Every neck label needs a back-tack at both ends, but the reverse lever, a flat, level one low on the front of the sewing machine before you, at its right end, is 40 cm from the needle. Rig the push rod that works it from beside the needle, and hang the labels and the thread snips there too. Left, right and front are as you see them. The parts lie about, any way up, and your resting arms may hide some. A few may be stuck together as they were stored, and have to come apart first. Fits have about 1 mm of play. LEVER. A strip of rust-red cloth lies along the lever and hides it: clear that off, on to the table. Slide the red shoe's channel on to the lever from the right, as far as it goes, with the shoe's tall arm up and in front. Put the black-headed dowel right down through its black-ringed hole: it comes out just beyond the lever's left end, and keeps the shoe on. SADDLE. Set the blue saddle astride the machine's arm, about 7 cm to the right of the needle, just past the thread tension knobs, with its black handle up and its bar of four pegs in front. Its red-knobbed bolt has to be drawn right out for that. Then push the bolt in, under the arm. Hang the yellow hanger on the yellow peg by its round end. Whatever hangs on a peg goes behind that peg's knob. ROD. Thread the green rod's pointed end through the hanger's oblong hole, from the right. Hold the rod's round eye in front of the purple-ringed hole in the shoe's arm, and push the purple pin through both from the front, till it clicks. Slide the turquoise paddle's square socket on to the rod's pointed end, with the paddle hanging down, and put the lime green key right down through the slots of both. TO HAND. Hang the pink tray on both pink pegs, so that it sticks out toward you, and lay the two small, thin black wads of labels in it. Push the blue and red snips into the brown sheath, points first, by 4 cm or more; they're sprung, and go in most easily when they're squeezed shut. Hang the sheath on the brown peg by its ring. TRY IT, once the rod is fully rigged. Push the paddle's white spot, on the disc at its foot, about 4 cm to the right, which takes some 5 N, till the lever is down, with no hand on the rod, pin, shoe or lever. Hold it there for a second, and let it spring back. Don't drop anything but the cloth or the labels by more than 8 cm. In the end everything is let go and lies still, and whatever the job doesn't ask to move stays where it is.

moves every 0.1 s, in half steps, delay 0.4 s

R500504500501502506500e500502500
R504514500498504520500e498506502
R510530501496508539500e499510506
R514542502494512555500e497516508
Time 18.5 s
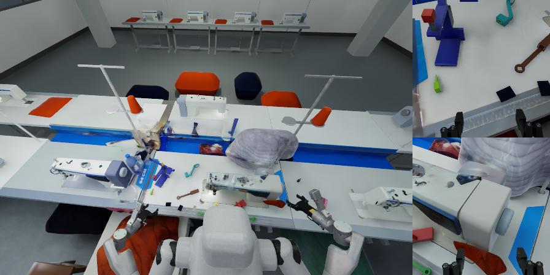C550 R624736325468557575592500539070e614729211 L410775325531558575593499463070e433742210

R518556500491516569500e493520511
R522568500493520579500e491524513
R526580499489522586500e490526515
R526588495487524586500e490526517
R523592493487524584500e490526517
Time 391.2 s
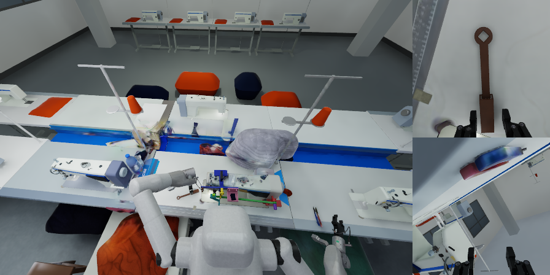C550 R708778309550521584424463554043e620724213 L469789359495600498467501594034e424677319

R459546474472460483500e520484516
R478528480485478492500e513490511
R493512491494492497500e505496506
R498504498
hold
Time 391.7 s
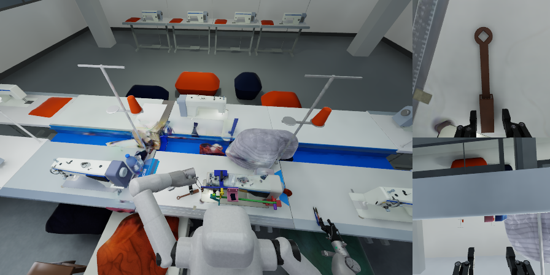C550 R694789308513537592401497515043e628719217 L469789359495600498467501594034e424677319

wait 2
R503510506 L506510501
R503518510 L512520503
R502522514 L516524502
R502520516 L516524502e503530510
R501514512 L512518501e499526506
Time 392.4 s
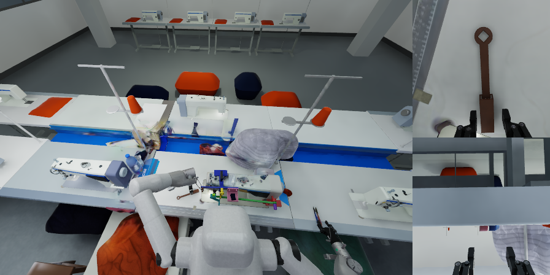C550 R692792306508541591400500509043e629718219 L469789359495600498467501594034e424678319

R501516510 L508522499
R501524508 L502526502
R499520506 L502524500
R500508504502500500465 L502524498
R500502502500500500465 L500526500
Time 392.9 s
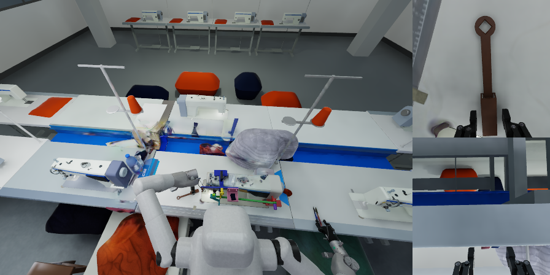C550 R692797308508541591400500509043e630722222 L472795359495600498467500594034e426683322

R500502500500500500477 L500520498
R498490500500500500491 L498508500502500500477
R498478500500500500492 L500502500502500500477
R500472500500500500492 L500500498500500500485
R500474498 L500500498500500500489
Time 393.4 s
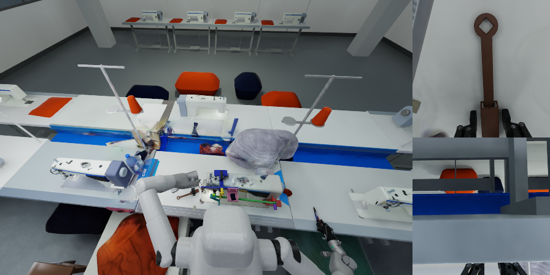C550 R692799309508540591400501509017e630723224 L472801359495600497467501594034e427686323

R500462498 L494478499500500500489e485494490
R500450498 L488456497500500500489e476478482
R500468498 L492460501
R500492498 L496478502
L496488500
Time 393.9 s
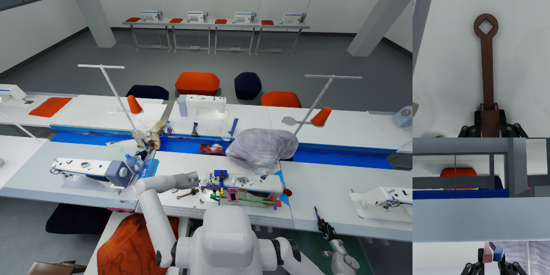C550 R692793309508540591400500509017e630719221 L472800359494600498468500595023e426686322

L496490500
L494490501
L494492501
L494492501
L496492500
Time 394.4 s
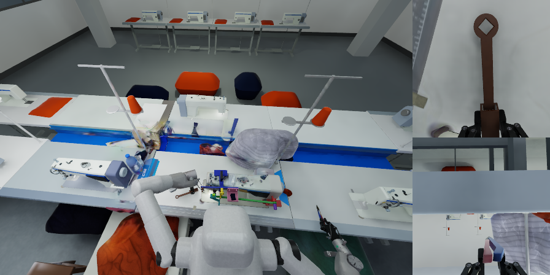C550 R692789309508541591400500509017e630716219 L471794359495600498468500595023e424683320

L496494500
L496494500
L494494499
L494492499
L496492500
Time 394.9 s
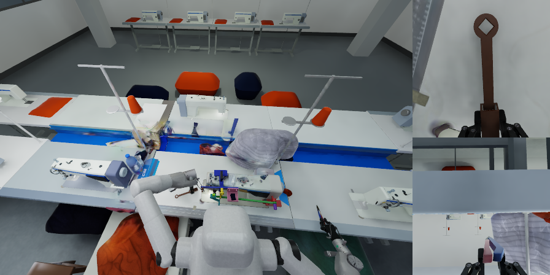C550 R692789309508541591400501509017e630716219 L470793359495600498468500595023e423682320

L496494500
L496494500
L496494498
L496494500
L496498500
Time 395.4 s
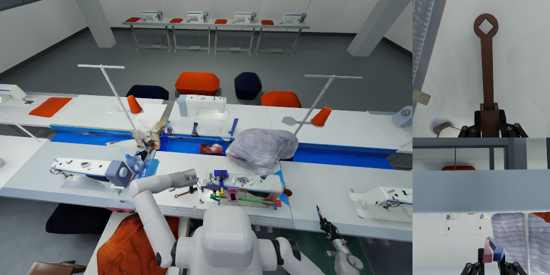C550 R692789309508541591400501509017e630716219 L470791359495600498468500595023e423681319

L496500500
L496500500
hold
hold
hold
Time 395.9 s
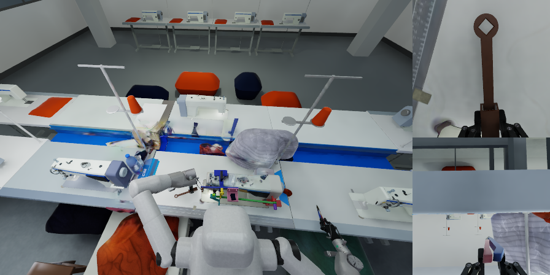C550 R692789309508541591400500509017e630716219 L470790358495600498468500595023e422681319

hold
L500498498498492496490e491504495
L499498492492476485490e470518483
L497494490487456471490e444534466
L487486489482438464490e424548446
L473476495479426458490e416552427
L458466501479422456490e418550412
L440460506482426460490e425544406
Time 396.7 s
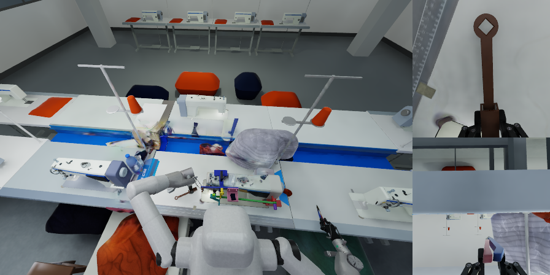C550 R692789309508541591400500509017e630716219 L469790357503600494456507590023e418683315

L433460509486434465490e442534408
L437466509491448473490e457522422
L456478505494468483490e476512450
L480490502499488494490e492504481
L496498500
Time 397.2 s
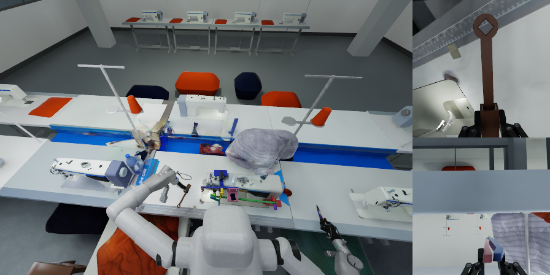C550 R692789309508541591400500509017e630716219 L461781356545589492421543544023e399694298

hold
hold
hold
L504500504500498498490e500502502
L513500509503496494490e500504500
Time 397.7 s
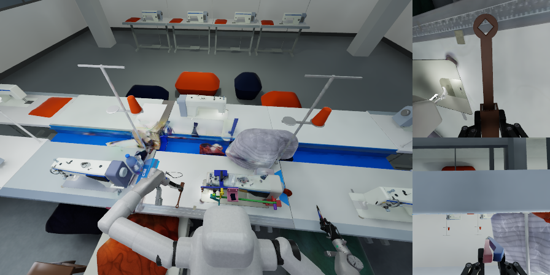C550 R692789309508541591400500509017e630716219 L453777356554584498419553527023e394697288

L526498515507494491490e500510496
L536498518509490487490e497514494
L547496523508484483490e497518490
L547496527508478483490e497520488
L546492531508472481490e494522485
L540492532504466479490e494522481
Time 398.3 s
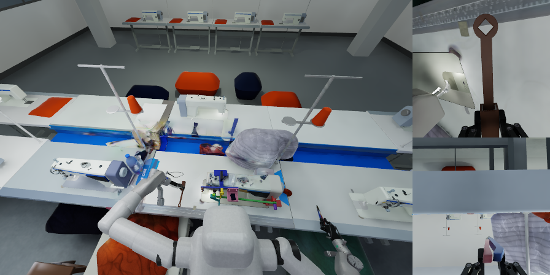C550 R692789309508541591400500509017e630716219 L457777359558581504421556526023e394698287

L528494533500458480490e494522479
L515498529494452483490e493520475
L502506518486450485490e493518473
L490516505476448486490e495518472
L481528490468446487490e495514470
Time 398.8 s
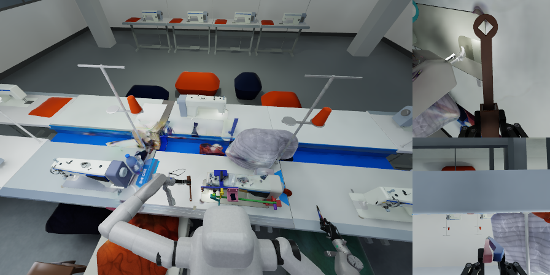C550 R692789309508541591400500509017e630716219 L469774370567568529428569506023e393703283

L477538470461448490490e495510470
L476546446453452493490e495506470
L480548428449456493490e495504472
L486546409445460494490e495502472
L494540394441466494490e495498476
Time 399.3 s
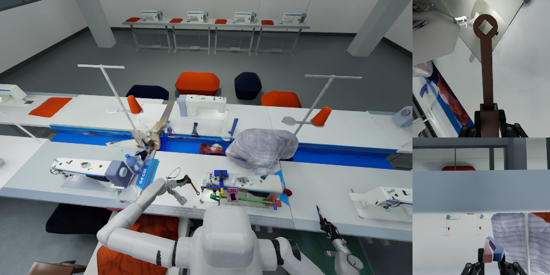C550 R692789309508541591400500509017e630716219 L465779370556570544446571456023e391707276

L504532387441472494490e496496480
L510522388445478496490e496496482
L512510392451482495490e496496482
L515500402457486495490e496494484
L513498416463490496490e499494490
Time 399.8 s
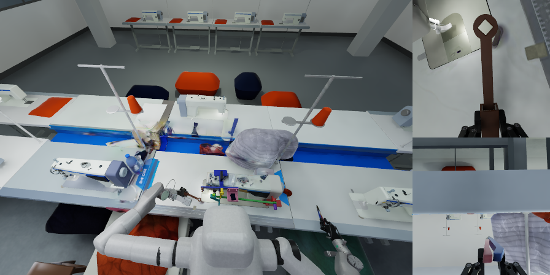C550 R692789309508541591400500509017e630716219 L462790346547586521473537411023e390707270

L512496440472494497490e499498494
L506496467484496500490e500500498
L503496490e500500498
L502498498
hold
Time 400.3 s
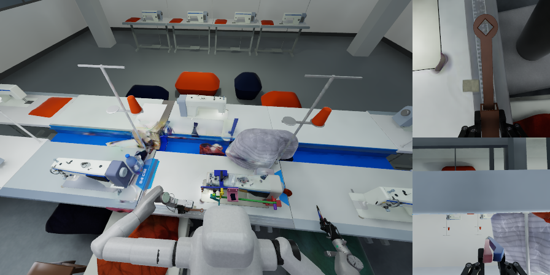C550 R692789309508541591400500509017e630716219 L465790323550587494485501401023e389706267

hold
hold
R484492516503496506490e500500500
R438468557510486521490e502500504
R377428606523472542490e505498508
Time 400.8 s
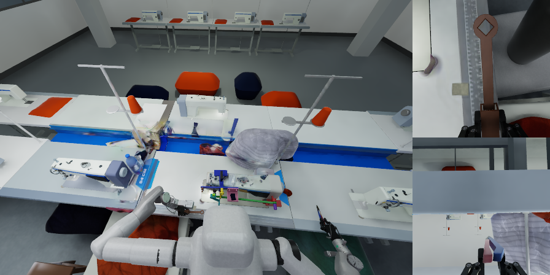C550 R692789309508541591400500509017e630716219 L466790322549587492486499401023e389706267

R319382632532458557490e509500511
R278340627537444566490e509500513
R259304595538434570490e510500515
R270286549537430566490e509498513
R302294508533434559490e509498513
R353334482525446548490e507498509
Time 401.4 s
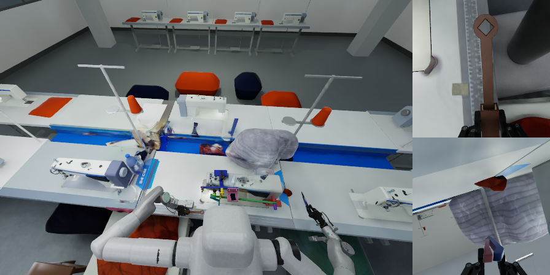C550 R663771330475521594408466483017e631716220 L466790322549587492486499401022e389706267

R413396477517466528490e505500506
R467460490507486509490e502500502
R494490497
hold
hold
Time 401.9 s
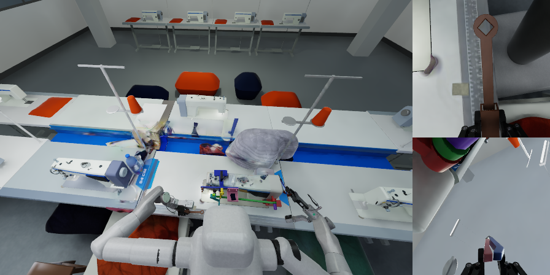C550 R613722336430470565461440430017e633715223 L466790322549587492486499401022e389706267

hold
R488500501498496500490e500502502
R454510507494488503490e501512510
R407518512488476503490e502524522
R360522511486466502490e503534532
R325518501486456500490e503540544
R301514483485448494490e504544554
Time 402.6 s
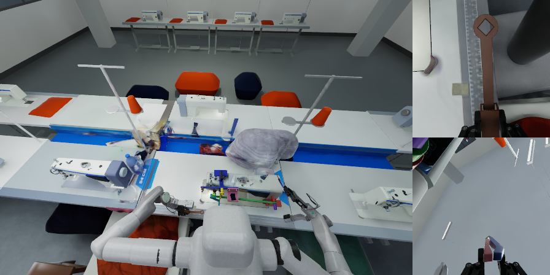C550 R610722336428469563464439429017e633716225 L466790322549587492486499401022e389706267

R290510460490444485490e505542564
R294508434496442478490e504538570
R312510414501442472490e504532574
R340512401506444467490e504526574
R372516397510450465490e504518570
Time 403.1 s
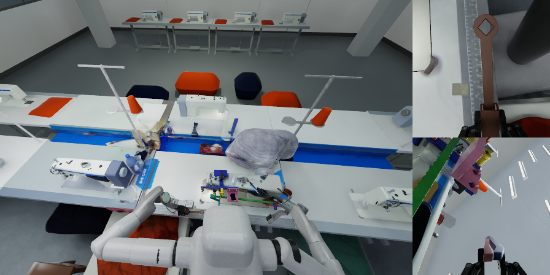C550 R569730335409481537487428432017e634724234 L466790322549587492486499401022e389706267

R405520404514460466490e503510562
R435520417517468470490e502504552
R459518438514476476490e502502540
R478510464511484487490e501500526
R491502487506494495490e499500512
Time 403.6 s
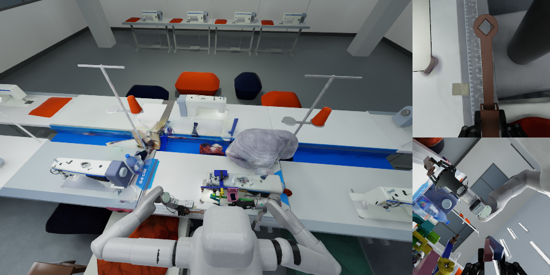C550 R528737312401511491498430429017e635731250 L466790322549587492486499401022e389706267

R498498496
hold
hold
hold
R496502500e498502504
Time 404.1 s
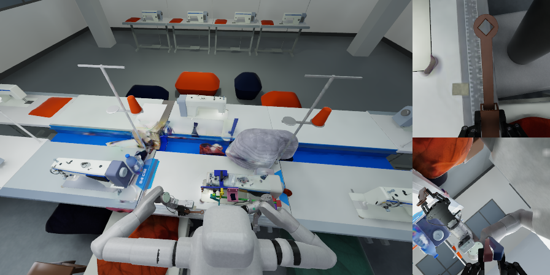C550 R520741301406527479499436423017e635732258 L466790322549587492486499401022e389706267

R489506507502500498490e495508513
R475512515504502498490e489518525
R462516522508504495490e482524536
R452520525509502493490e475528551
R443522526513500491490e471528566
R437526527517498486490e466524578
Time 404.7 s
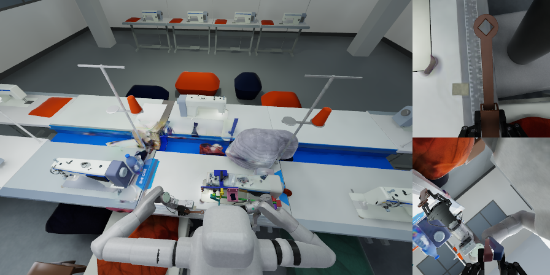C550 R518742302406529480498437422017e634733261 L466790322549587492486499401022e389706267

R432528521520494484490e461516589
R431532518524492481490e458508595
R435538515528492477490e456496599
R443540514531490474490e455484601
R453542513533488472490e454474598
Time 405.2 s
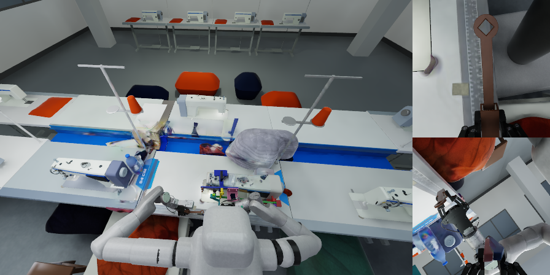C550 R506750308410540485490446416017e628738274 L466790322549587492486499401023e389706267

R464544518537490472490e456466591
R474540521537490472490e459462581
R486536522533490474490e461460569
R490528523528492479490e470462556
R496522521522494483490e476468541
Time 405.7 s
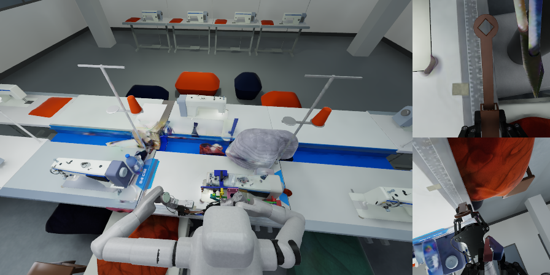C550 R491763313424565495486476404017e617735298 L466790322549587492486499401023e389706267

R498512514515496490490e486480524
R501504506508498497490e495492509
hold
hold
hold
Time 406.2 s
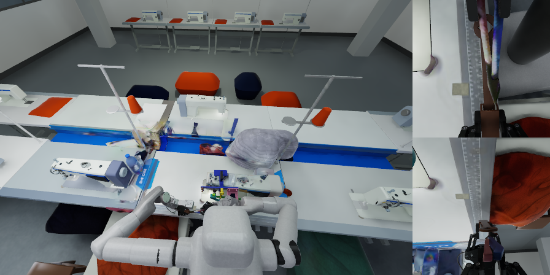C550 R490770318437577507489500401017e610728311 L466790322549587492486499401023e389706267

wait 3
R500504500
R502508502
R506510501
R506510503e507470513
R504508502e506464517
R507506509
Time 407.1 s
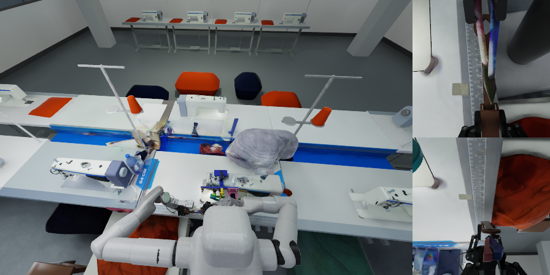C550 R490771318436577507490501400017e610727312 L466790322549587492486499401023e389706267

R507506507
R504508504
R502506502e501480510
R500504502e497478512
R501504508
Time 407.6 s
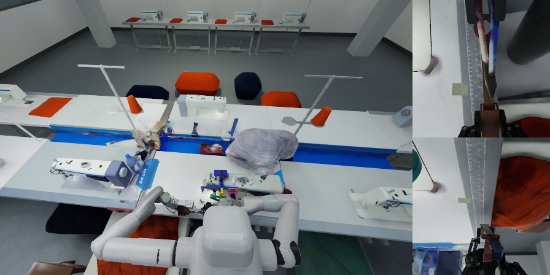C550 R491772318436577507490501400017e611722314 L466790322549587492486499401023e389706267

R499506506500502498490
R496506502
R496506502
R496506502e495486509
R496506500e495484511
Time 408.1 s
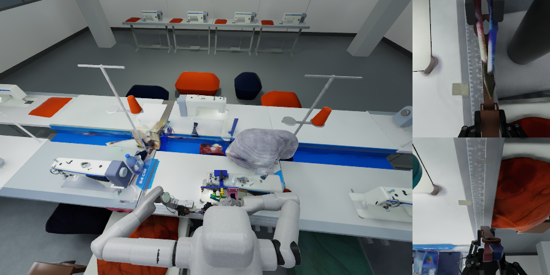C550 R491774318437577507490501401017e611719315 L466790322549587492486499401023e389706267

R498504504
R498504504
R500502504
hold
hold
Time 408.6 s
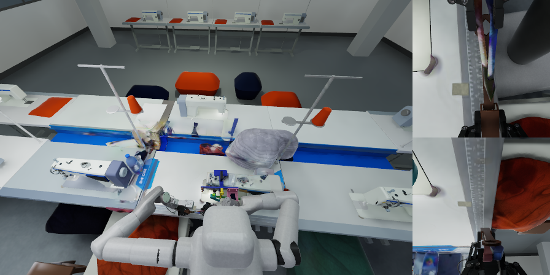C550 R490775318437577507490500401017e610718316 L466790322549587492486499401023e389706267

R498504502
R496504500
R496504500
R496504500
R494504501
R494504501
R496504500
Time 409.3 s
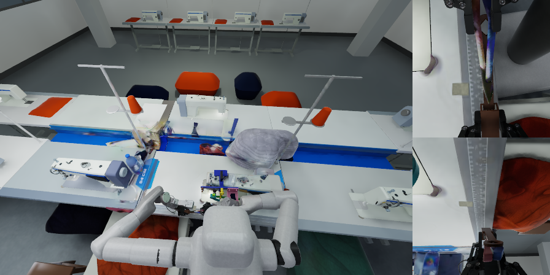C550 R489775318437577507489501401017e609718317 L466790322549587492486499401023e389706267

R496504500e495490507
R496504500e495490507
R496504500
R494504501
R494504501
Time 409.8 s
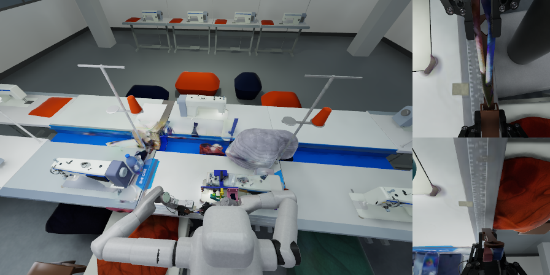C550 R488776318437577507489500401017e608718318 L466790322549587492486499401023e389706267

R494504501
R496502500
R496502500
R494504501
R494504499
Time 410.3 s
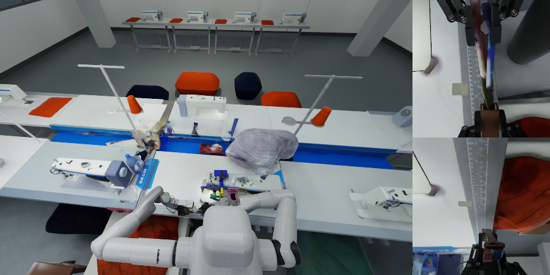C550 R487776319437577507489501401017e606718319 L466790322549587492486499401023e389706267

R494504499
R494504501
R494504501
R496502500
R496502498
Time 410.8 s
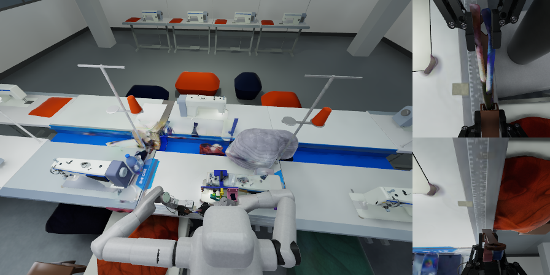C550 R486777319437577507489501401017e605718319 L466790322549587492486499401023e389706267

R494504501
R494504501
R494504501
R494504499
R494504499
